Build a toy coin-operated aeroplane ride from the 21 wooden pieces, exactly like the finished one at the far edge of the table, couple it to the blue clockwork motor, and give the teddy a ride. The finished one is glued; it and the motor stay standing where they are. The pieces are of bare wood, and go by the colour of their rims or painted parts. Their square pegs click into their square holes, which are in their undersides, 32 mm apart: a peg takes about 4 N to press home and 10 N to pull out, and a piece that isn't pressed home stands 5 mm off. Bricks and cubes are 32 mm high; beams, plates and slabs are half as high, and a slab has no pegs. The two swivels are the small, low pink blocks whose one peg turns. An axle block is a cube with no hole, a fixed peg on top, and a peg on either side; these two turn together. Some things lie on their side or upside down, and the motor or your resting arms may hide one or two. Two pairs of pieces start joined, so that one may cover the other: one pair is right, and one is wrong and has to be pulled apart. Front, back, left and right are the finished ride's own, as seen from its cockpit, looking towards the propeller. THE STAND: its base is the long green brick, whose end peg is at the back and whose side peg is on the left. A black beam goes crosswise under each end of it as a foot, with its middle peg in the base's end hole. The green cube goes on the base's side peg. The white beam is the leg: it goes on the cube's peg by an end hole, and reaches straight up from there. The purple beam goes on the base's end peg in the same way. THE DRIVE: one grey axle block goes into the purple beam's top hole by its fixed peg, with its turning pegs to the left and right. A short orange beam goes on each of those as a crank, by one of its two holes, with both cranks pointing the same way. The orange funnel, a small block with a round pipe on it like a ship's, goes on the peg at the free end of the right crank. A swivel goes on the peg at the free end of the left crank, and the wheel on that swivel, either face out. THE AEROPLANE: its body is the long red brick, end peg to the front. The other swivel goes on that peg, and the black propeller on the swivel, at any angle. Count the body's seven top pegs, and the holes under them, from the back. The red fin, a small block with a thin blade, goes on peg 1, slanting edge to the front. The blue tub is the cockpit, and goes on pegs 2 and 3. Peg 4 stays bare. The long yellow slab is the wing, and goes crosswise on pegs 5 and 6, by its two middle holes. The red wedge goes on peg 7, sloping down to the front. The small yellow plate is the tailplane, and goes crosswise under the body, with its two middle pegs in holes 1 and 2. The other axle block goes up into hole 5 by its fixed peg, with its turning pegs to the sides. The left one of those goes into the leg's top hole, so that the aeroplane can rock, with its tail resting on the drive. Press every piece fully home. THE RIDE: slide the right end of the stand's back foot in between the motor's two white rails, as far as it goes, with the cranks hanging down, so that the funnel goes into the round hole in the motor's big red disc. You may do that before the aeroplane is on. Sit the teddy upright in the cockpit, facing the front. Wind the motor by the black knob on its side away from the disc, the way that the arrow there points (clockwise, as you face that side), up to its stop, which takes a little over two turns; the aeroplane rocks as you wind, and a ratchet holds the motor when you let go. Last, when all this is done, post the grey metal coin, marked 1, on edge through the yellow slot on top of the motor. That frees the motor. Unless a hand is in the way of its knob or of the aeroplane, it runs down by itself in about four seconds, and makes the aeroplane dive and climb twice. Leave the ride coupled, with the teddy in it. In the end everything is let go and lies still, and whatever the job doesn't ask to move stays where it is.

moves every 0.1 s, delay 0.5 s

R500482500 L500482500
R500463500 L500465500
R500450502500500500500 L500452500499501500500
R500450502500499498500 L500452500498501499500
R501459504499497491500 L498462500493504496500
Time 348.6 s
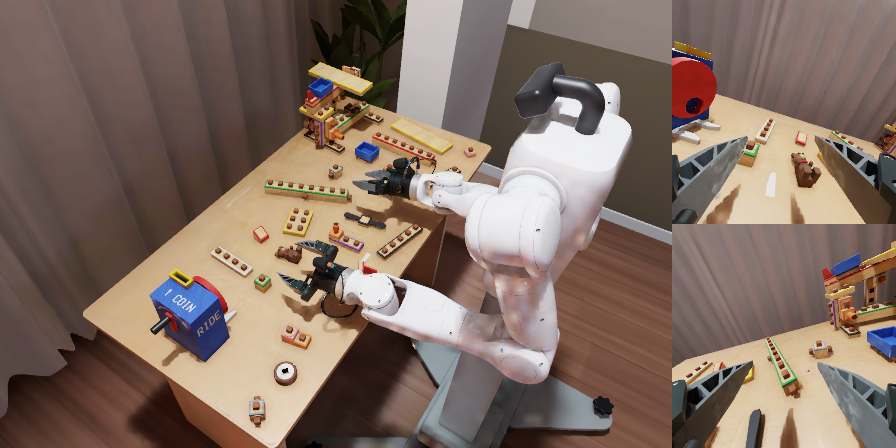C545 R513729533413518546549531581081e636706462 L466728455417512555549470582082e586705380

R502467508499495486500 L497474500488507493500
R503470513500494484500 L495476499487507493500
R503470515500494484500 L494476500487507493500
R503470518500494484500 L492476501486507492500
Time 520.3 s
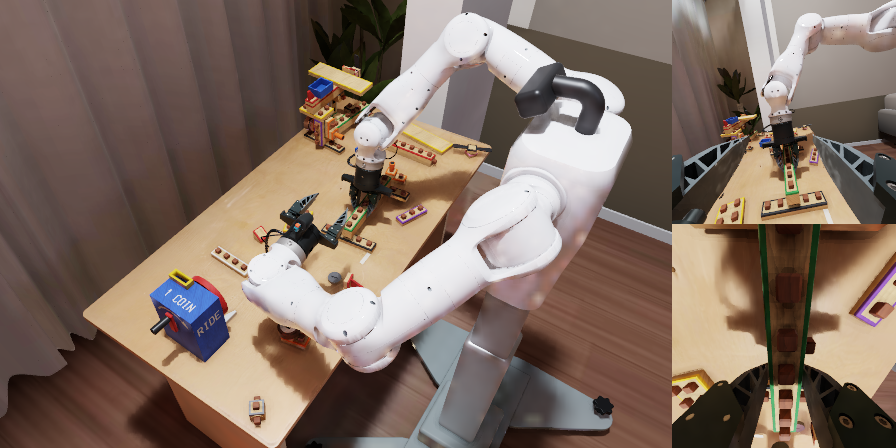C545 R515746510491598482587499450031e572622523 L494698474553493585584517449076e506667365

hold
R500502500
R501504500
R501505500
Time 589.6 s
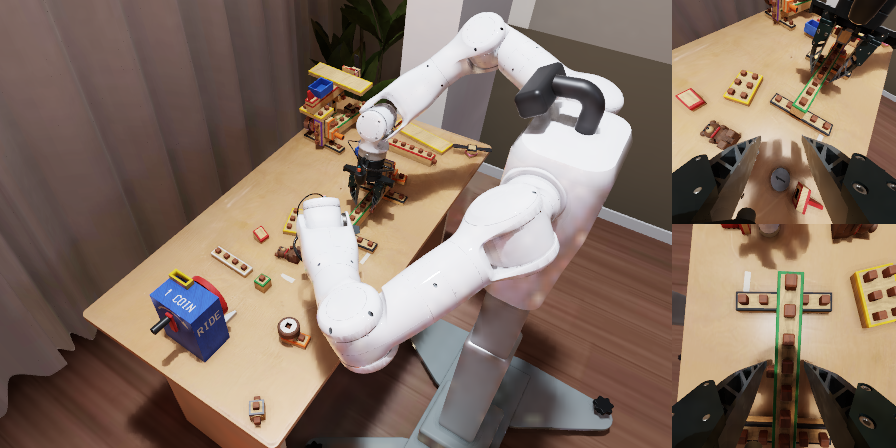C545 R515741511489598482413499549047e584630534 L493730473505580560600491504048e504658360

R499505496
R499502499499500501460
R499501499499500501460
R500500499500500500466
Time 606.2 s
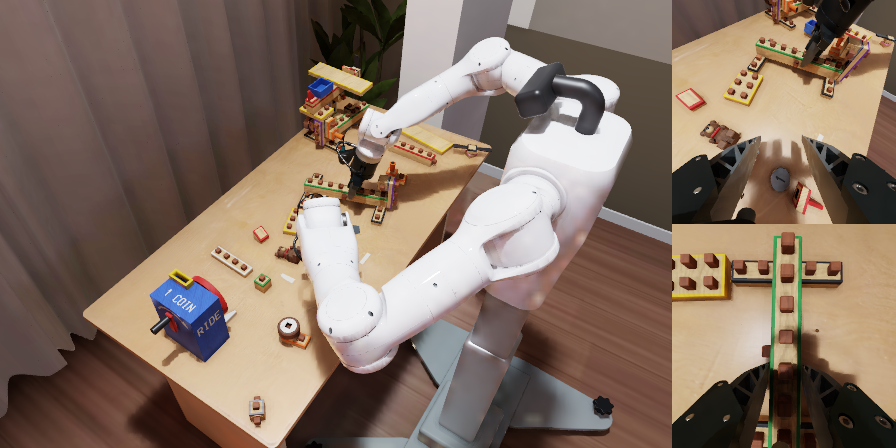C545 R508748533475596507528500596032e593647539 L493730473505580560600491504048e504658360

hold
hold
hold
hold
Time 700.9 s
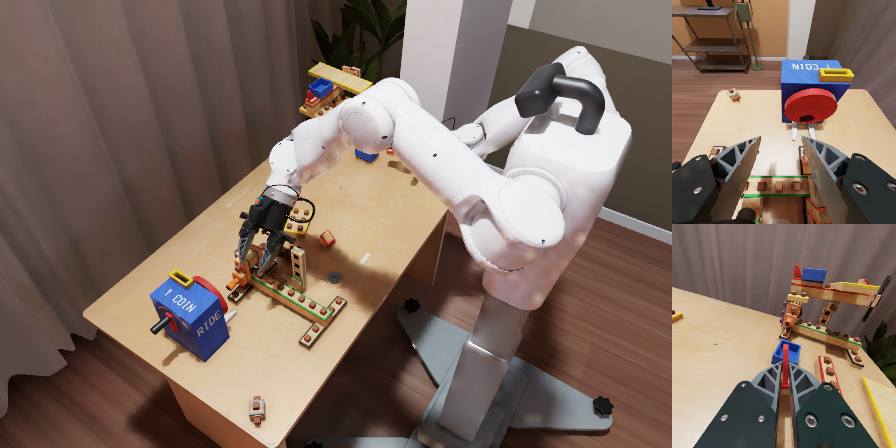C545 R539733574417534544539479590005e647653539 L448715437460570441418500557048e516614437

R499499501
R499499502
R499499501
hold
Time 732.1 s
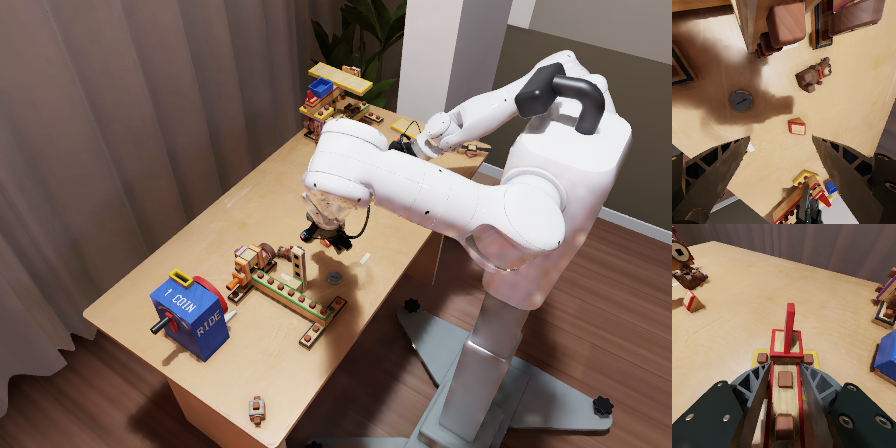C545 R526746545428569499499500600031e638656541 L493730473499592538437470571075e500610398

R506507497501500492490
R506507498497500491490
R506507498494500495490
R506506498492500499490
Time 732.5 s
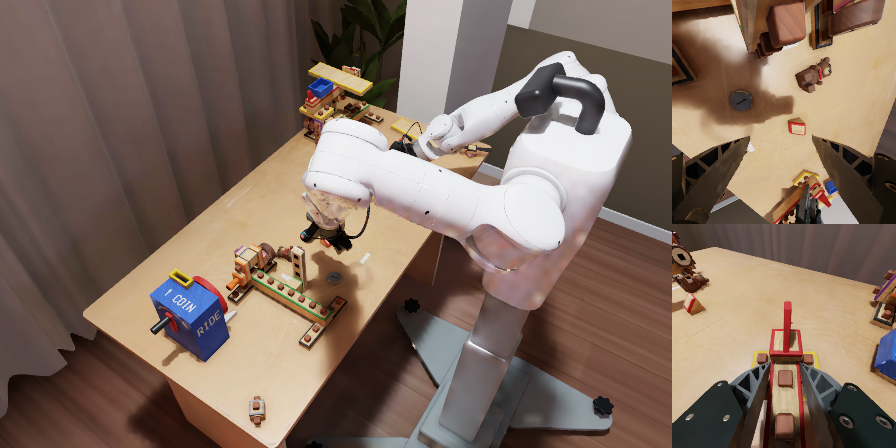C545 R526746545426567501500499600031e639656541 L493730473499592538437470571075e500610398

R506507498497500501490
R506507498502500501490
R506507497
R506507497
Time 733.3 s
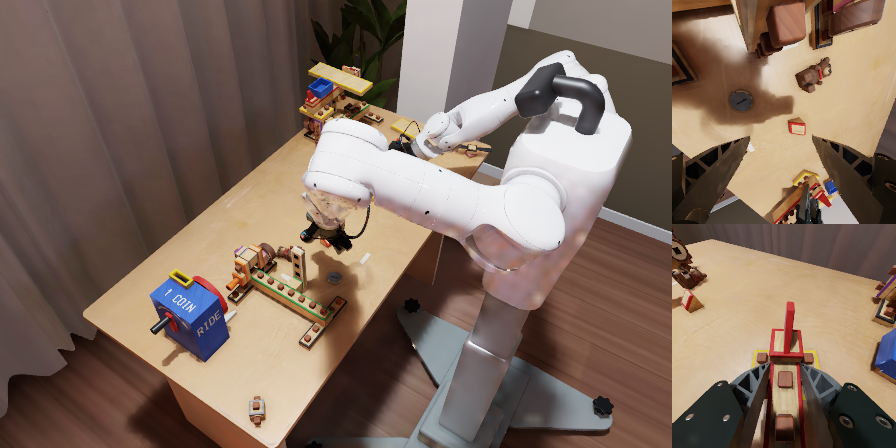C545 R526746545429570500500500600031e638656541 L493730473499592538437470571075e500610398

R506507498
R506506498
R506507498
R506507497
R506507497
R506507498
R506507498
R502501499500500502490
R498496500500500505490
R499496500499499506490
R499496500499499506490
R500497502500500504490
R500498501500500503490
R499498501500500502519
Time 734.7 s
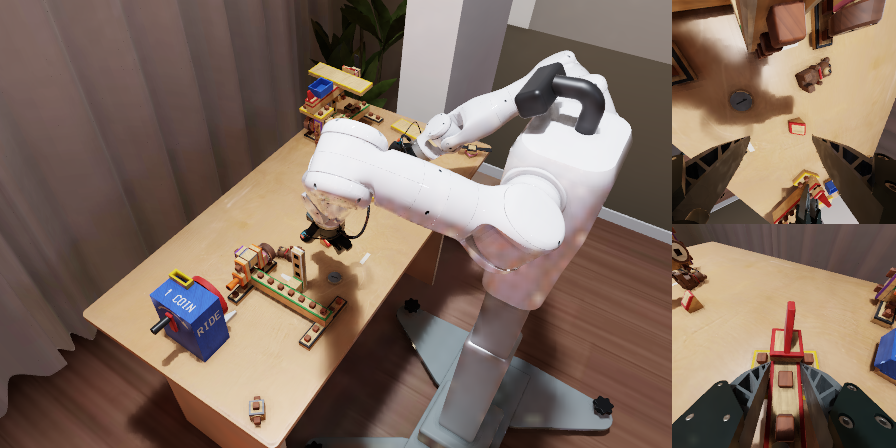C545 R526746545427568500500500600031e639656541 L493730473499592538437470571075e500610398

R500499501500500501519
R499499501500500500516
hold
R499498501
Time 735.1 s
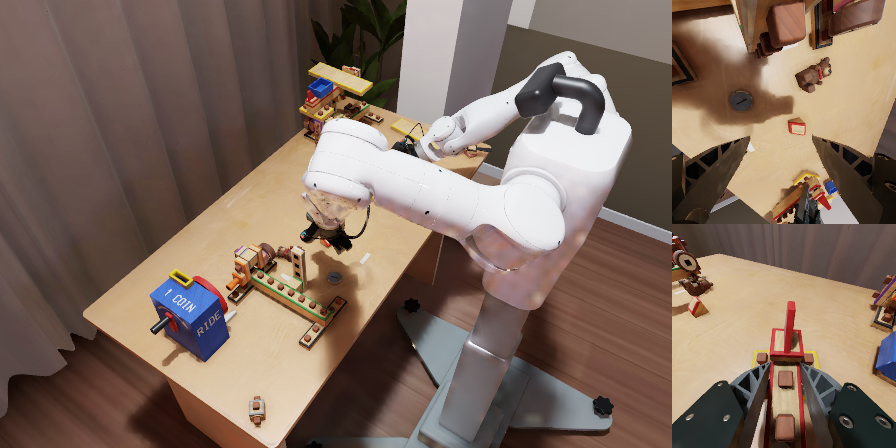C545 R526745544423563499499501600031e639657541 L493730473499592538437470571075e500610398

R499498501
hold
R508497501500501495500
R516494501501501489500
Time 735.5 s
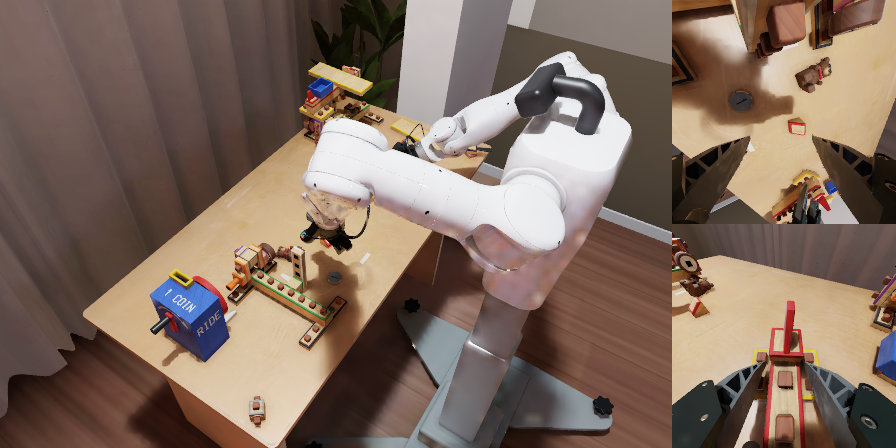C545 R526745544422563499499500600048e640656541 L493730473499592538437470571075e500610398

R517480501501501491500
R515470501501500494500
R505468502501500493500
R493468502500499491500
R485471501500499493500
R485475500501499495500
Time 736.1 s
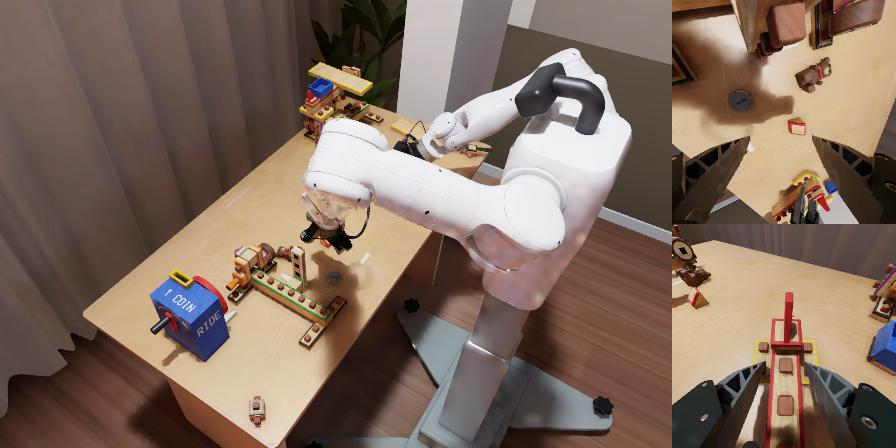C545 R530745544428570500500500600048e641655541 L493730473499592538437470571075e500610398

R491487499
R494493499
hold
hold
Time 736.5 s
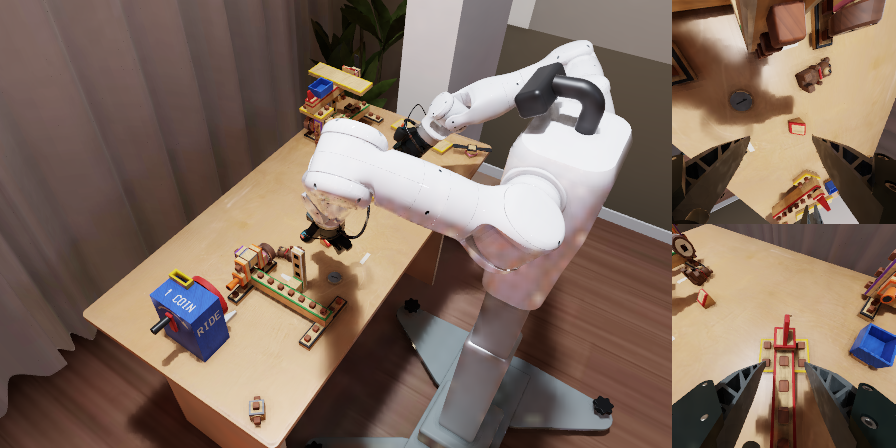C545 R533734545439579499500501600048e644649541 L493730473499592538437470571075e500610398

hold
R494508499495499500500
R489515499489499500500
R487518502493500499500
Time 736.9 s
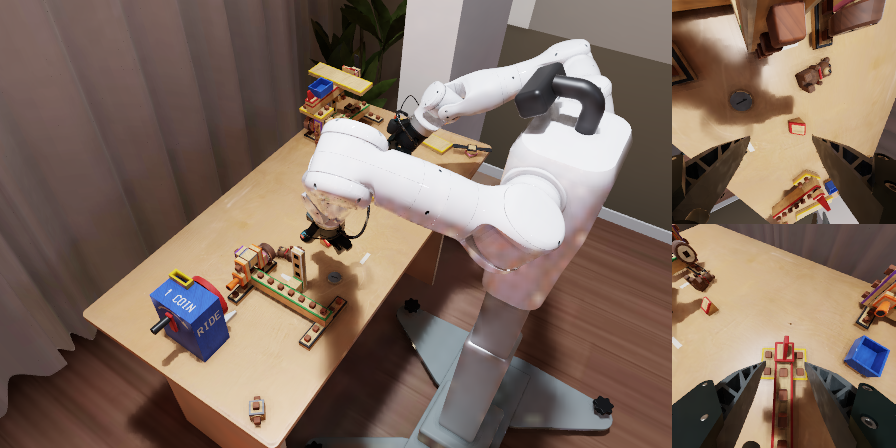C545 R530729545442581500499500600048e641649542 L493730473499592538437470571075e500610398

R489519500
R491514497
R494512498
R497507500
R499505499
R501503500500500500460
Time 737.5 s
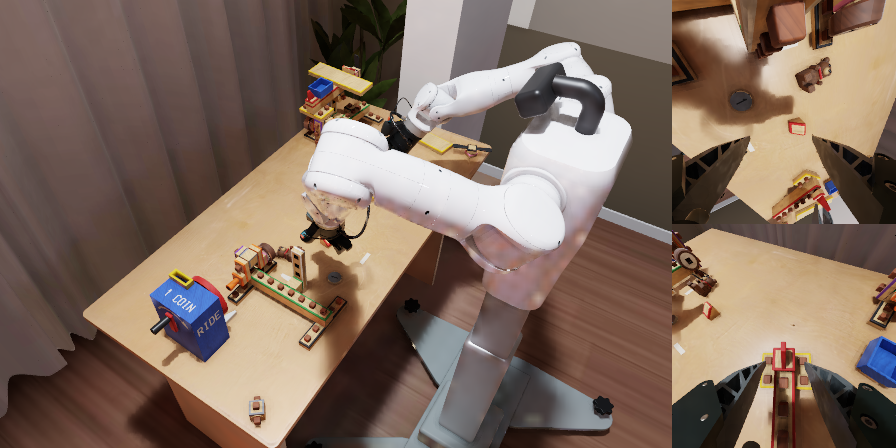C545 R526734545442581492498509600048e637651543 L493730473499592538437470571075e500610398

R501502500500500500460
R501502501500500500465
R501502501500500500470
R501502501500500500470
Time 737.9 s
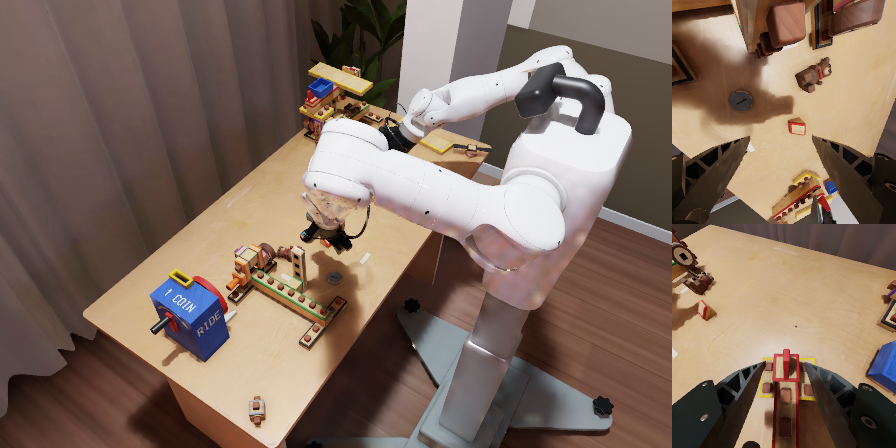C545 R523737544442581492498509600048e634653543 L493730473499592538437470571075e500610398

R502501501500500500470
R501501500
hold
hold
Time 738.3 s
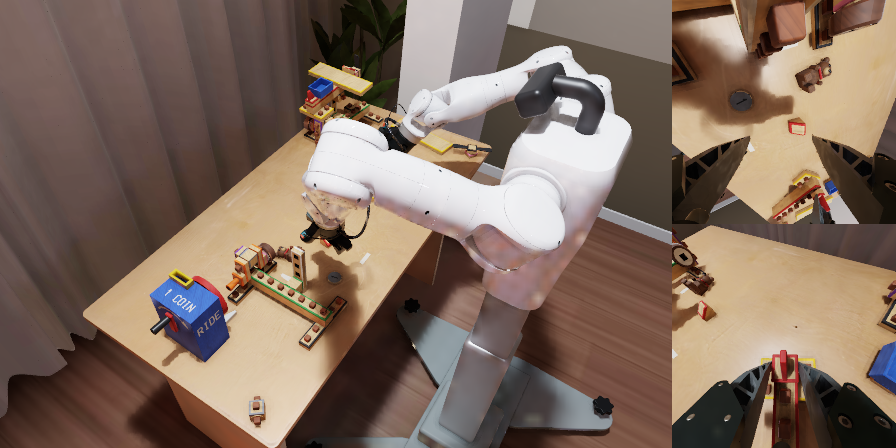C545 R523737544442581491498509600030e633653543 L493730473499592538437470571075e500610398

hold
R500502500502500500490
R499503500503500501490
R499504500504500501490
R500505500504500500490
R501506500505500499490
R501507500505501500490
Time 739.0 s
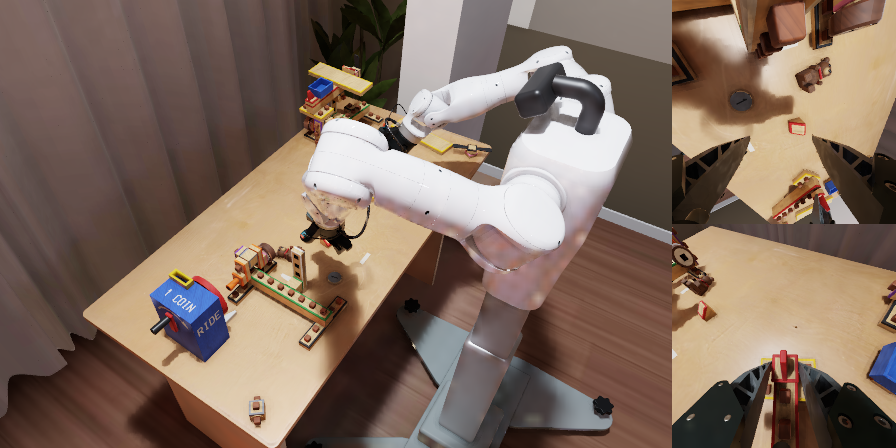C545 R523737544441580492498509600030e634653543 L493730473499592538437470571075e500610398

R502506500
R503504500
R503503500
R503503500
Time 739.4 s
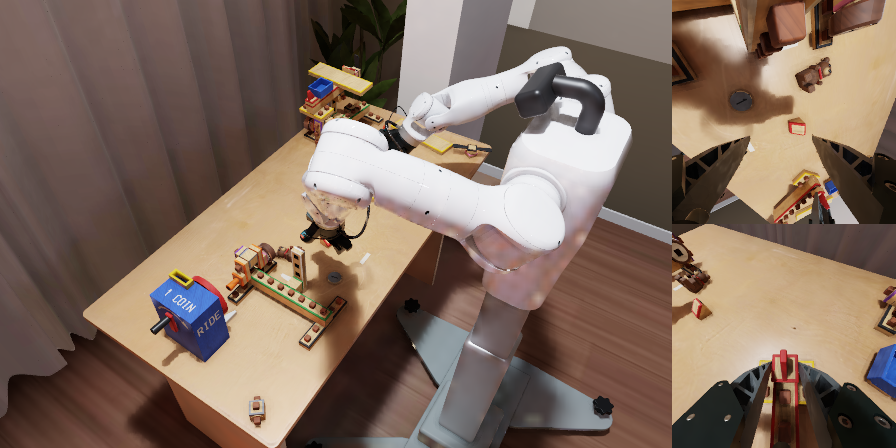C545 R522738544440580496498504600030e633654543 L493730473499592538437470571075e500610398

R503503500
R503503500
R502502500
R502502500
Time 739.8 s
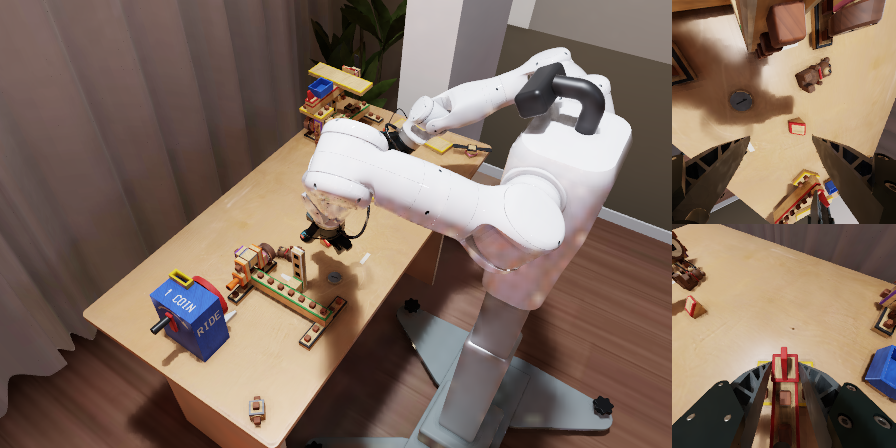C545 R522739544439580499499500600030e633654542 L493730473499592538437470571075e500610398

R502502500
R502502500
R501502500
R501502500
R502502500
R502502500
R501502500
R501501500
R500501500
R499500500
R499500500500500500520
R500500500500500501520
R499499500500500501517
R494493501
R493492501
R494493501
R496495500
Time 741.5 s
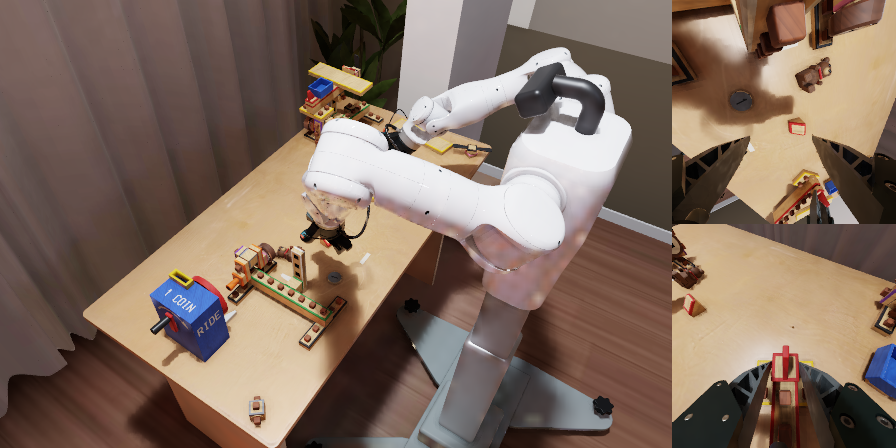C545 R523740544441580499499500600039e633654542 L493730473499592538437470571075e500610398

R504489500
R511483499
R516474505500504498521
R517469507499507496521
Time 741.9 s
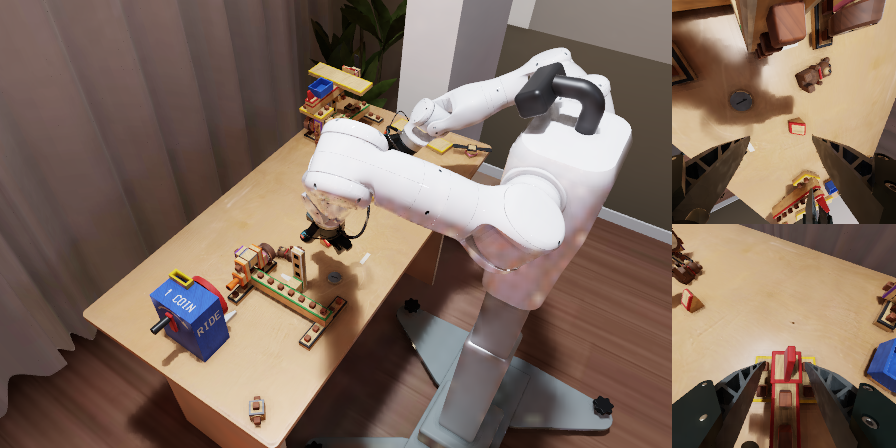C545 R523741544441580499499500600049e634654542 L493730473499592538437470571075e500610398

R506469526498513494512
R497473543497519491500
R490483557497521490500
R487493559497521490500
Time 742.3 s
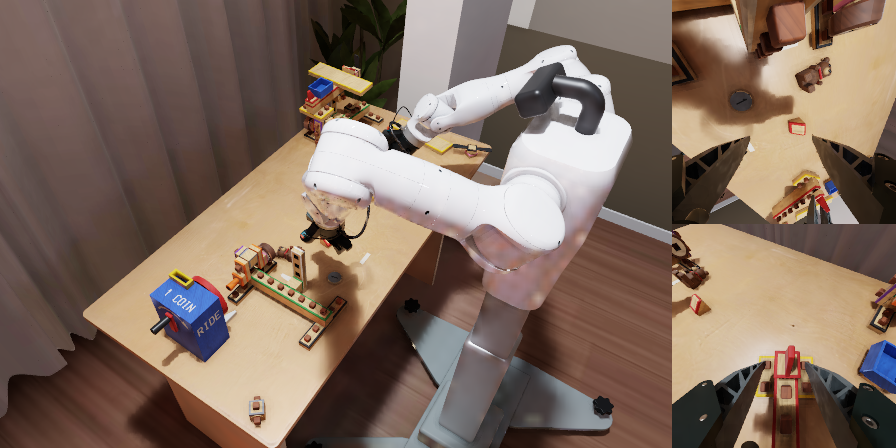C545 R525737544440580499498500600049e636653542 L493730473499592538437470571075e500610398

R488509556497522489500
R488518549497521489500
R491525535497516491500
R492526525497513493500
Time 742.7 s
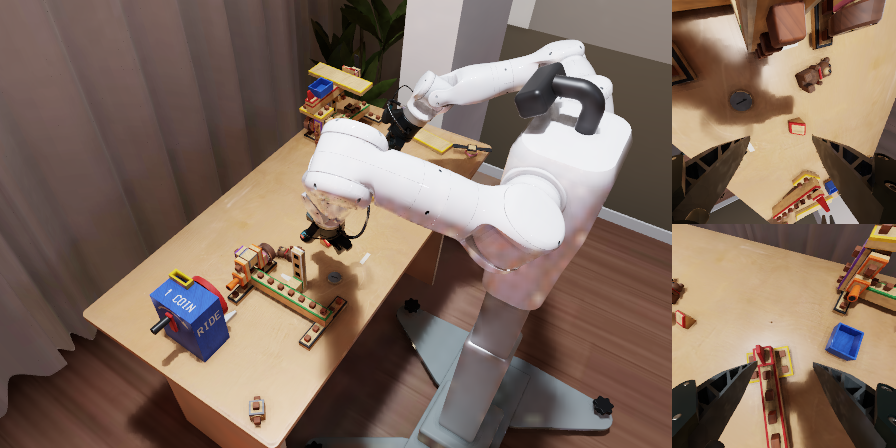C545 R529726556452587507521503598069e636649543 L493730473499592538437470571075e500610398

R495523516498510494500e467500496
R497519512498508495500e472497496
R499508508500504497500
R499502503
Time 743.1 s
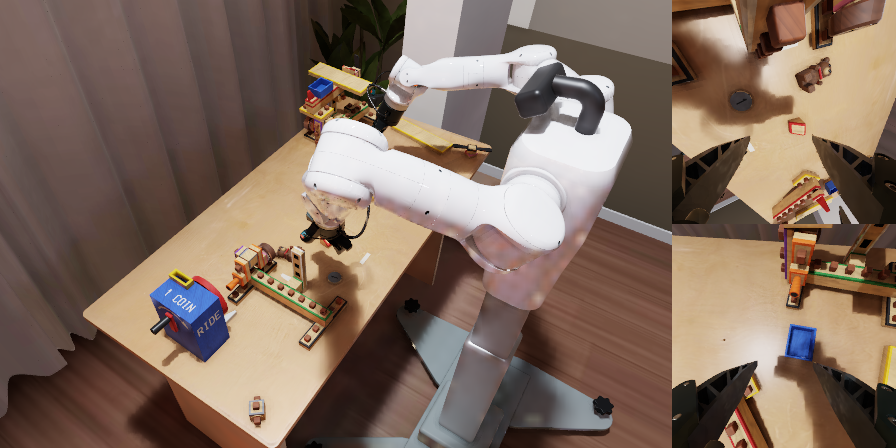C545 R526731578469594515549502587069e620653544 L493730473499592538437470571075e500610398

hold
hold
hold
hold
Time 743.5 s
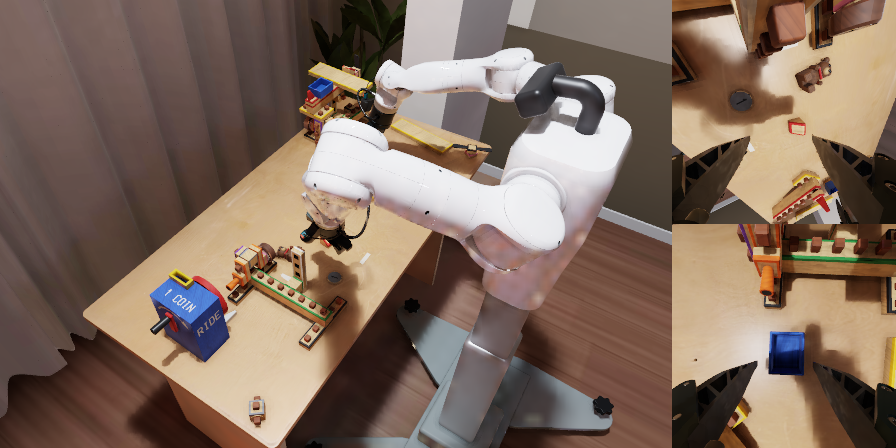C545 R524739584478596516560500580069e608654542 L493730473499592538437470571075e500610398

R498510502
R495520503
R496524502
R497522501
R498517501
R499513501e488498496
R499508500e491495498
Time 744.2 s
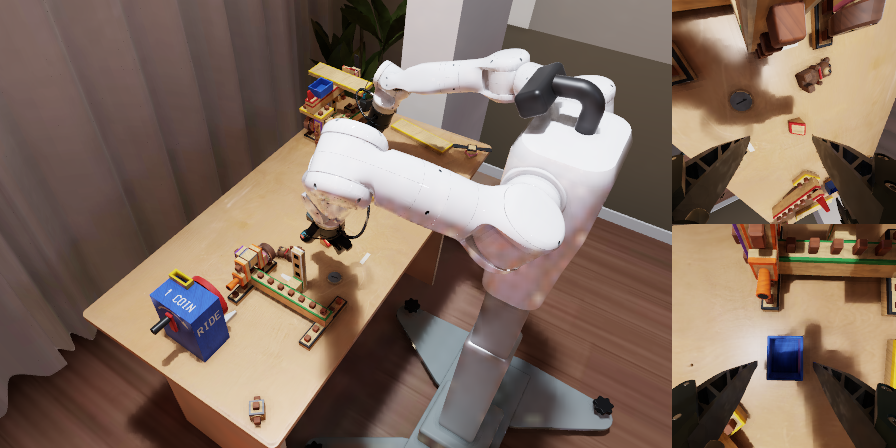C545 R523741586479596516561500579069e605654541 L493730473499592538437470571075e500609398

R500502503
R499499501501499500460
R500500500500499500460
R500500499500500500460
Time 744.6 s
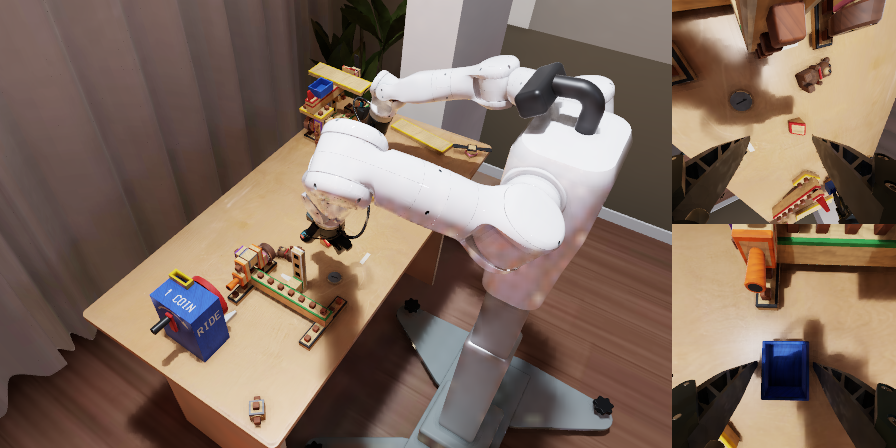C545 R522748586479596516561501579069e600657539 L493730473499592538437470571075e500609398

R501500500500500499460
R500500499500500500460
R499500500500500500460
hold
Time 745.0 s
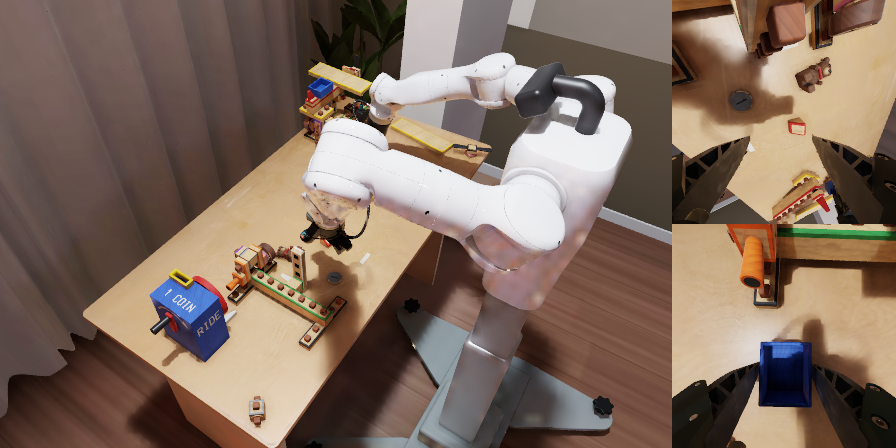C545 R522750587479596516561500579054e598656539 L493730473499592538437470571075e500609398

hold
hold
hold
R500490499
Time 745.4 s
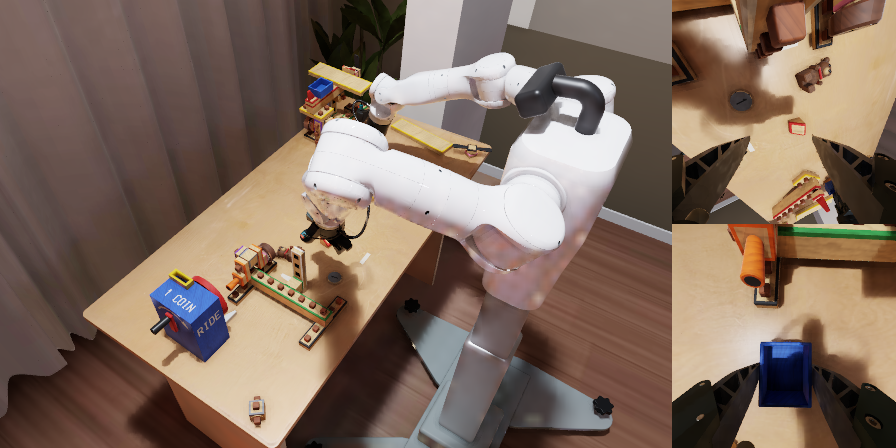C545 R522750587479596516561499579051e598656539 L493730473499592538437470571075e500609398

R500480499
R501467493500495502490
R504461487501489503490
R509456475501483504490
R512455467501481504490e544468512
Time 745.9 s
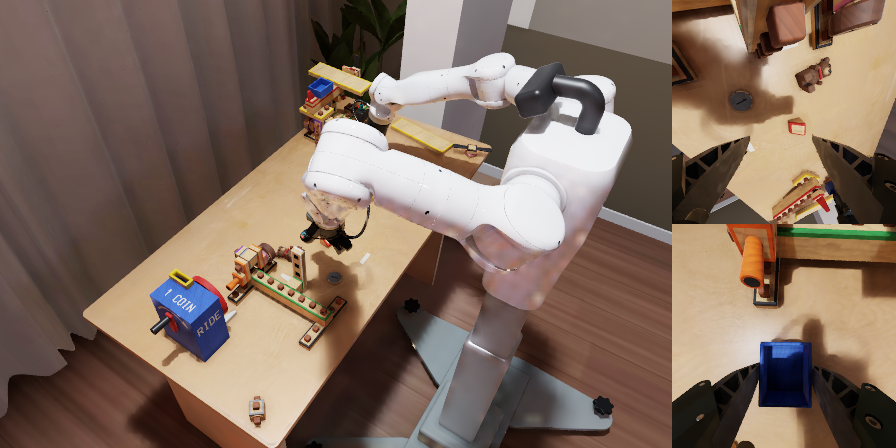C545 R522749587480597516561499579051e599655539 L493730473499592538437470571075e500609398

R516466456501480504490e543472508
R519476452502480503490
R520490447501480503490
R519498448500481503490
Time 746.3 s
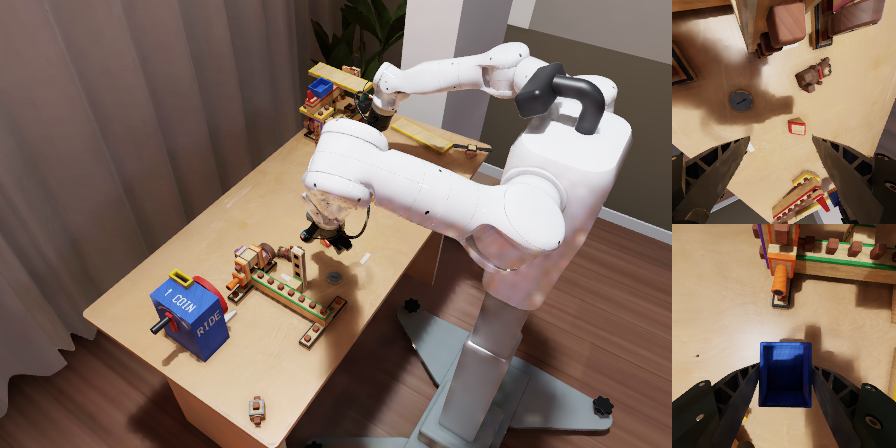C545 R523737581476596514552500586051e607650543 L493730473499592538437470571075e500609398

R517507457500485502490
R513511467500488502490
R509514477500491501490
R508516484499493500490e501497500
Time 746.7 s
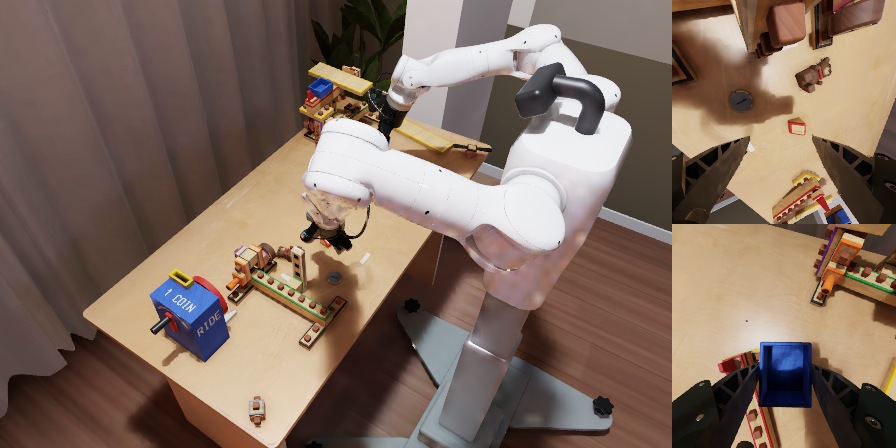C545 R528726563468595508525500597052e623641545 L493730473499592538437470571075e500609398

R504510492499496500490e499496500
R502503499
R498499500
hold
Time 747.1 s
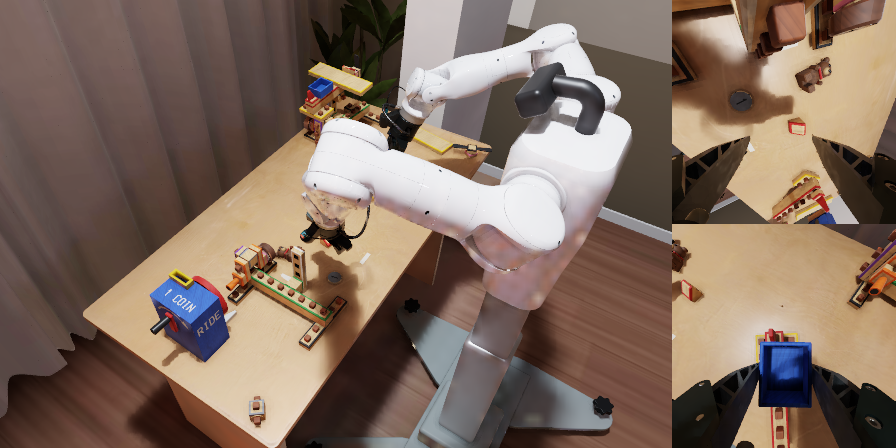C545 R533727548464593502505500600052e632641545 L493730473499592538437470571075e500609398

hold
hold
hold
R502503501
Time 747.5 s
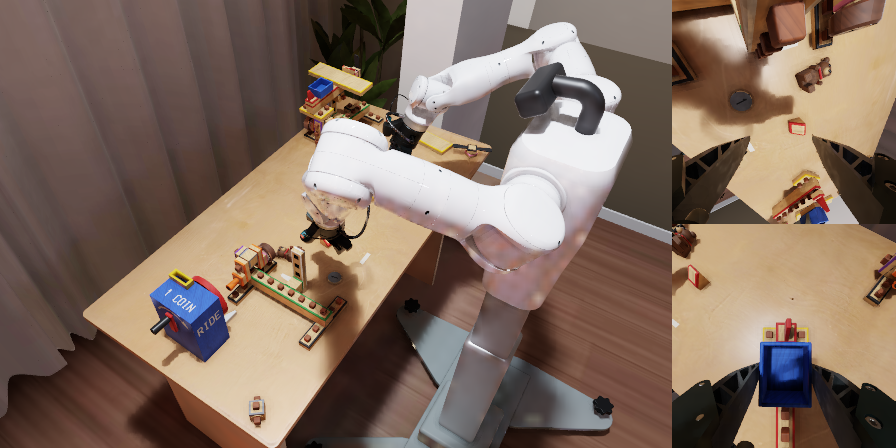C545 R536731544464593499499501600052e632640545 L493730473499592538437470571075e500609398

R503506501499500501490
R504506500
R504506501
R502505501
R501505501
R501504500
R501504500
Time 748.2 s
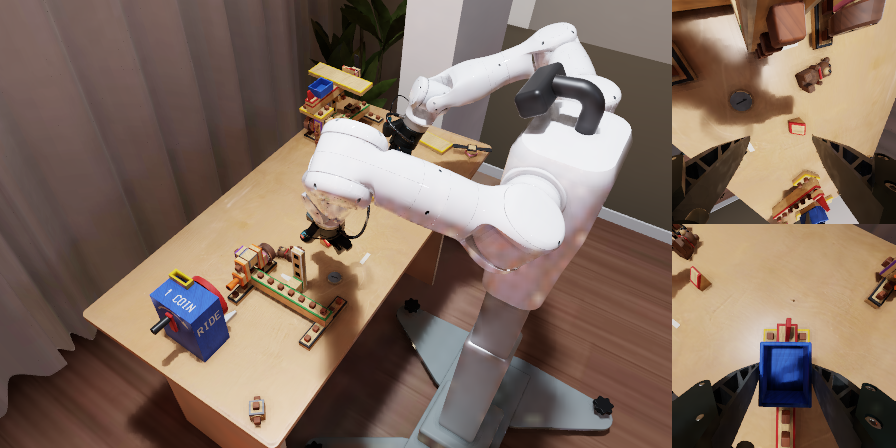C545 R535732544463593498499501600052e632640545 L493730473499592538437470571075e500609398

R501503500e497494501
R500504500e496494501
R499502501
R499502502
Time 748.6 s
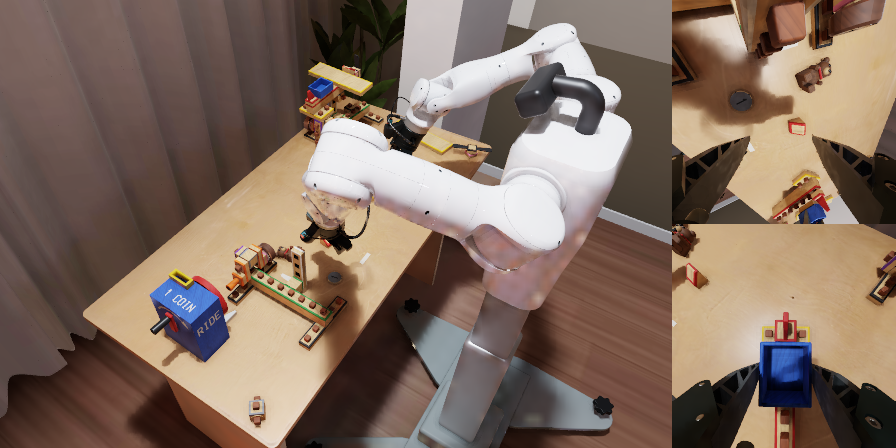C545 R536733544463593498499501600052e632640545 L493730473499592538437470571075e500609398

R500503502
R500503501
hold
hold
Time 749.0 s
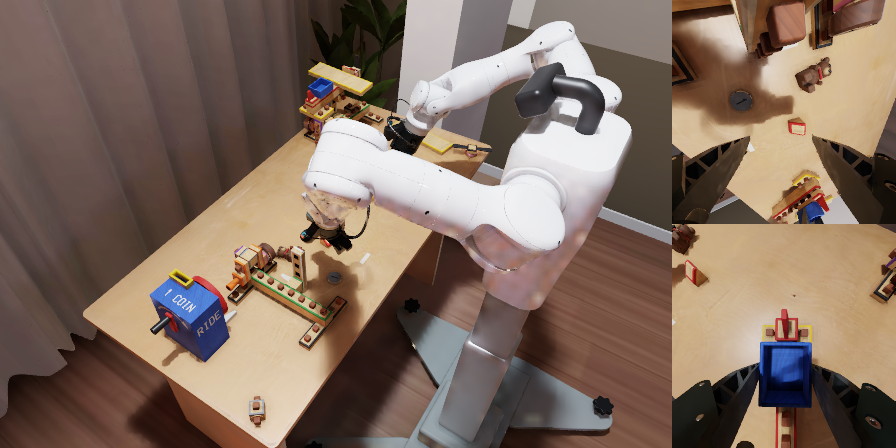C545 R536735544463593498499502600052e631639545 L493730473499592538437470571075e500609398

hold
hold
R500499500
R499497500
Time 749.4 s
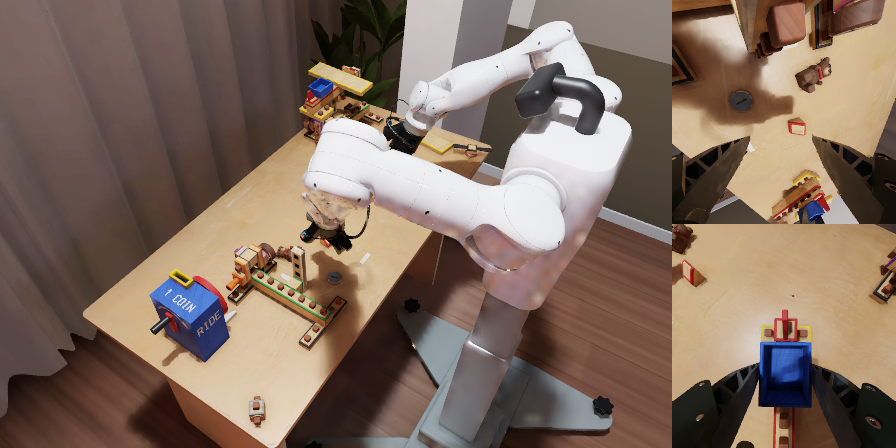C545 R536735544463593498499501600052e631639545 L493730473499592538437470571075e500609398

R499496499501501501490
R499496499
R499498498
hold
R499500500
R499501500
R499502500
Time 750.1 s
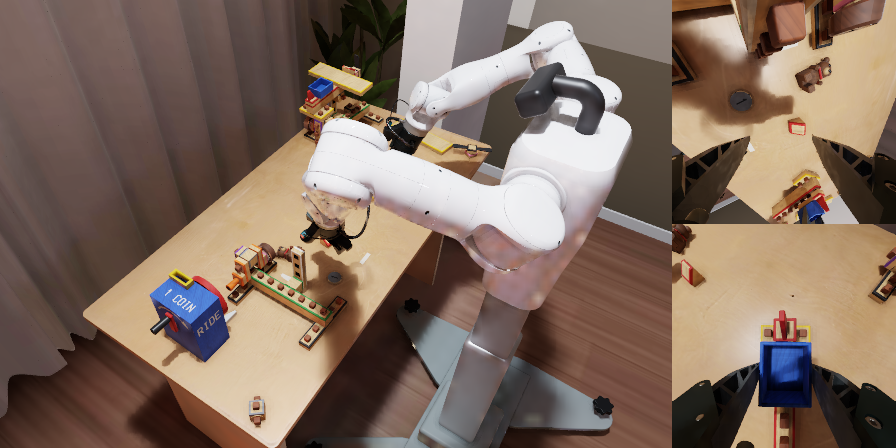C545 R536735544463593499500501600052e631639545 L493730473499592538437470571075e500609398

R499502499
R499502499e496495501
R499503500e496495501
hold
hold
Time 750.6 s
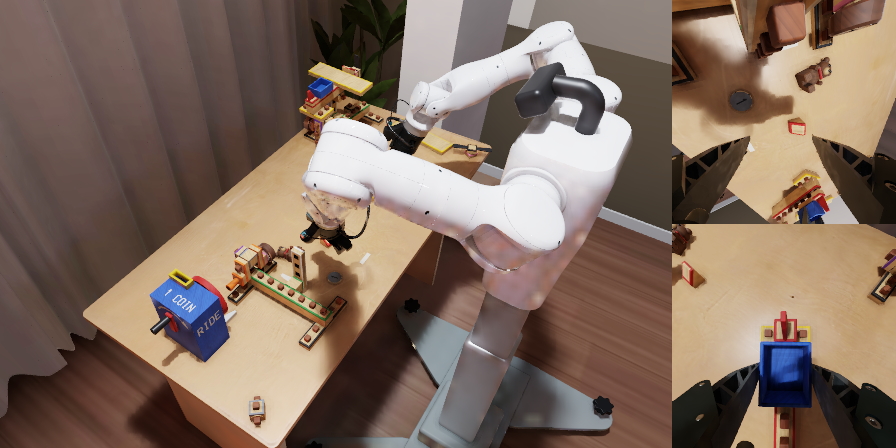C545 R535735544463593499500501600052e631639545 L493730473499592538437470571075e500609398

hold
hold
hold
R500501500
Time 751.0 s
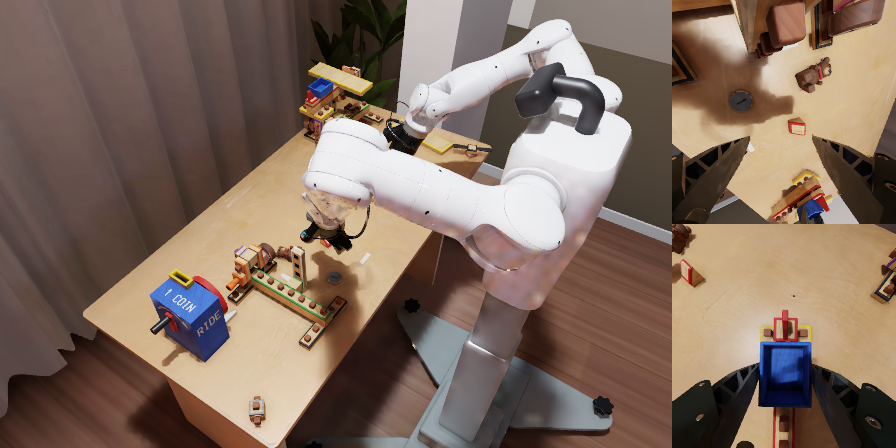C545 R535736544463593499500501600052e629639545 L493730473499592538437470571075e500609398

R500503499
R500505499
R501506499
R503506499
R504507500
R504507500
R504506499
R505505499
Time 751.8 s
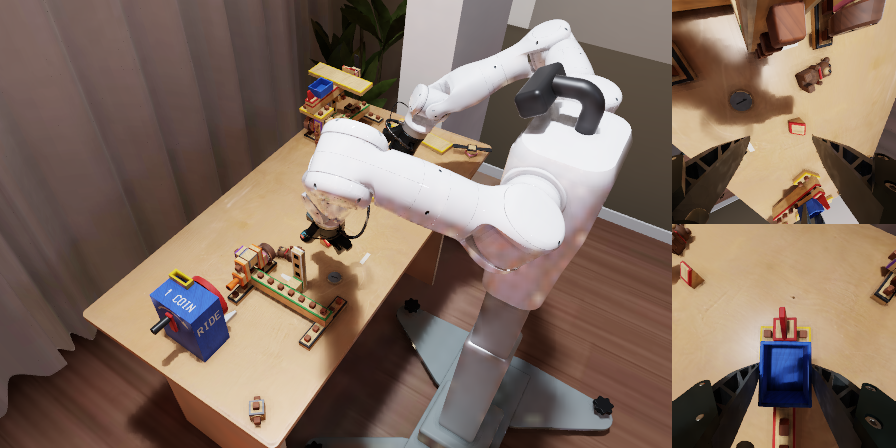C545 R534737544462592499500501600052e629639545 L493730473499592538437470571075e500609398

R505505500
R505505500
R505505499
R503503500
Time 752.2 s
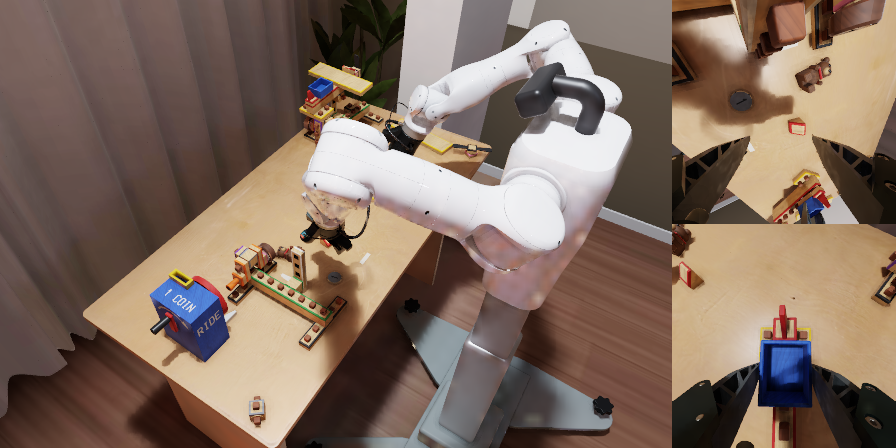C545 R534737544461592499500501600052e629639545 L493730473499592538437470571075e500609398

R503503500
R503503500
R503503500
R503503500
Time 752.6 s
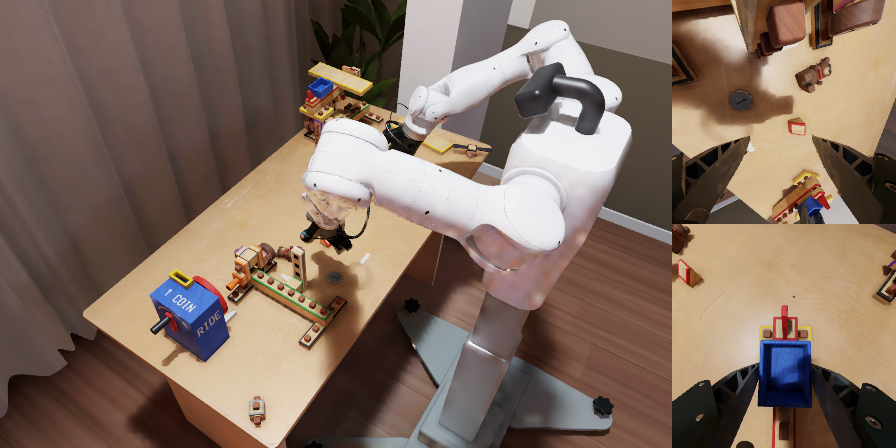C545 R534738544461592499500501600052e629639545 L493730473499592538437470571075e500609398

R503503500
R503503500
R503503500
R503503500
R503503500
R501501500
R499499500500500500490
R499500500500500500519
R500500500500500500519
R500500500500500500516
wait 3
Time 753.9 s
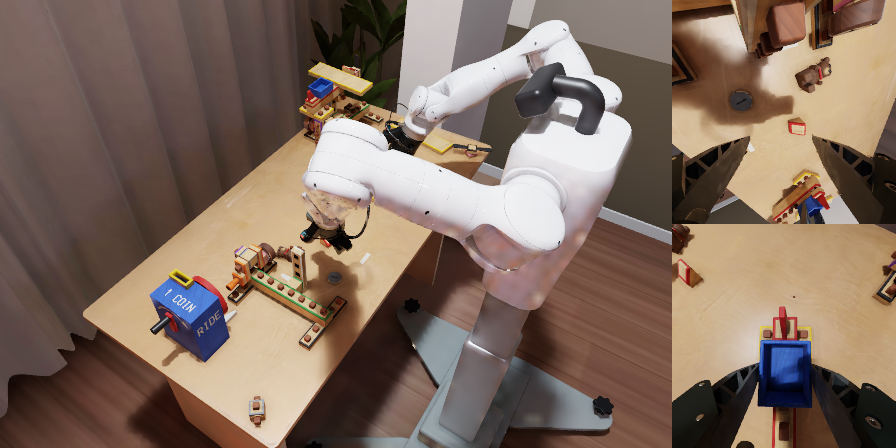C545 R534738544462592499500501600052e628639545 L493730473499592538437470571075e500609398

hold
R492496499500500493500
R484493499500500486500
R473487500501499484500
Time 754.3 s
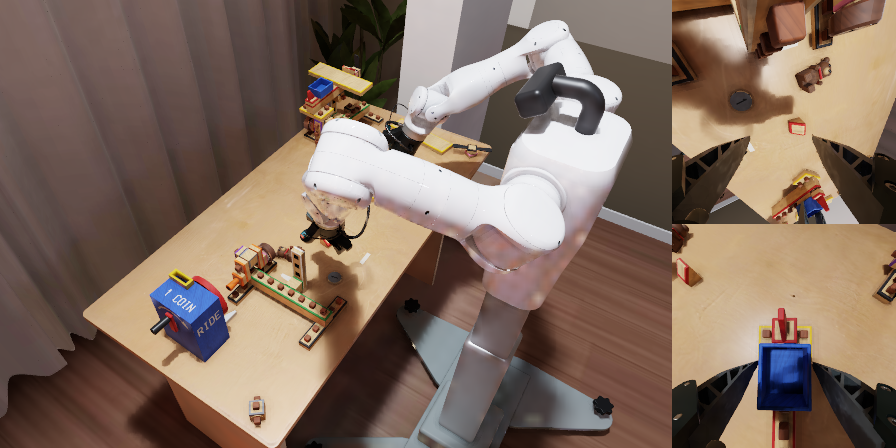C545 R534738544462592499500501600069e627639545 L493730473499592538437470571075e500609398

R472487500501499484500
R472488500502499484500e436482486
R475489499501499485500e432469477
R482491502502499490500
R491493506503499496460
R498498501501500499460e492494496
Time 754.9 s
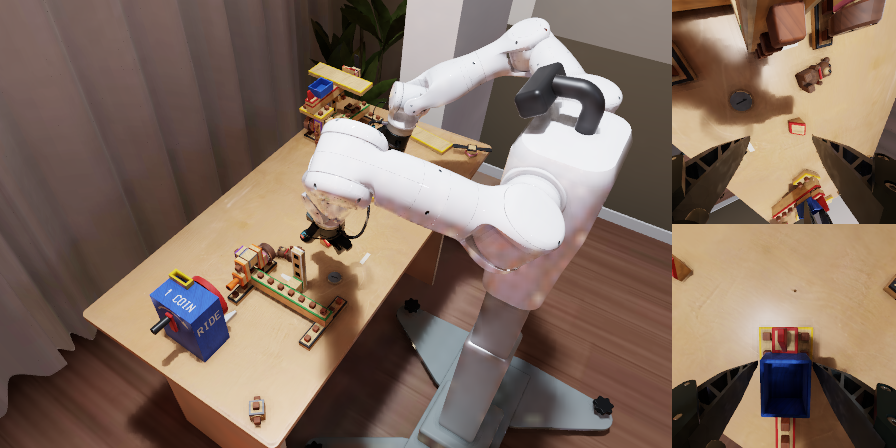C545 R530736544482598499501501600069e613637544 L493730473499592538437470571075e500609398

R500500500500500499460
R499498501500499500475
R499498501500500500488
hold
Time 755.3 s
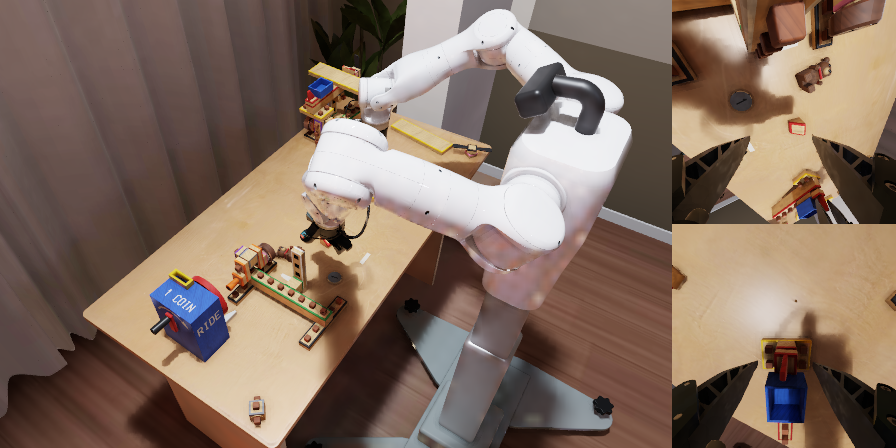C545 R523733543499600499500501600062e592629539 L493730473499592538437470571075e500609398

hold
hold
hold
R500503500
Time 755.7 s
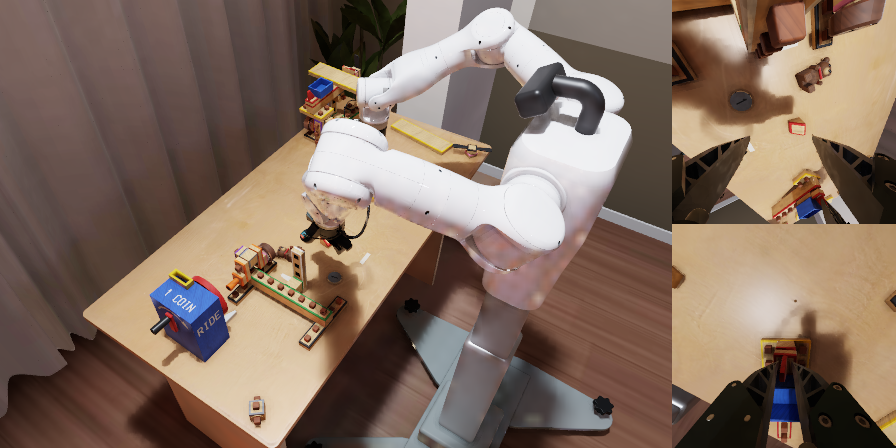C545 R523733544500600500500500600014e591628538 L493730473499592538437470571075e500609398

R500506499
R500508499
R501508499e490492493
R501508500e488488492
R501505503
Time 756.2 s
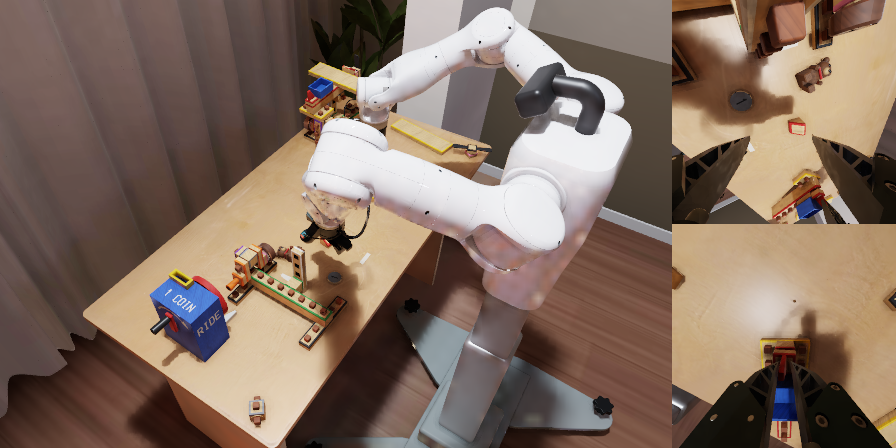C545 R522733544500600500500500600013e590628538 L493730473499592538437470571075e500609398

R501505501
R502506500
R503507499e490492492
R504507499e488489491
